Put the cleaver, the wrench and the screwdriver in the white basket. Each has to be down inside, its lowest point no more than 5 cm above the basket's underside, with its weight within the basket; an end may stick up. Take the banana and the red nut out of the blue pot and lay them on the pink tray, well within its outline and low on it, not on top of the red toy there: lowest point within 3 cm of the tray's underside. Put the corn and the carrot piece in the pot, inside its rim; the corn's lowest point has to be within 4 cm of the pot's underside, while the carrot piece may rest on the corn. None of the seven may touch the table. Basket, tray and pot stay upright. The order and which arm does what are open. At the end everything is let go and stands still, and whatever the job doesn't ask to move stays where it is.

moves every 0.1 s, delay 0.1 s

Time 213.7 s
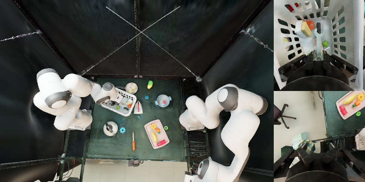C569 R581794202500600500520500598085e619679302 L446835347505600496446500416030e385680321

L495487499
L494467500
L494448499
L502427500499497497500
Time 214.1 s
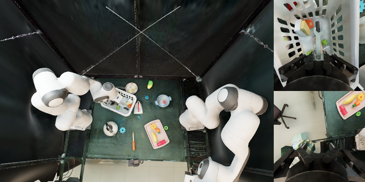C569 R581794202500600500520500598085e619679302 L444830347502600496445498417030e375680321

L511412502499495496500
L539422503500493496500
L564440503501491497500
L584466502502491500500
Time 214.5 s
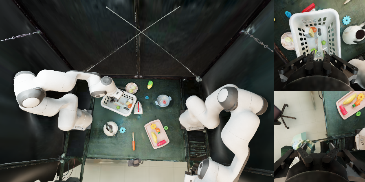C569 R581794202500600500520500598085e619679302 L449810348506600495449498414030e356681320

L596489500502491504500
L603505501503491507500
L606514503504491508500
L607517506505490508505
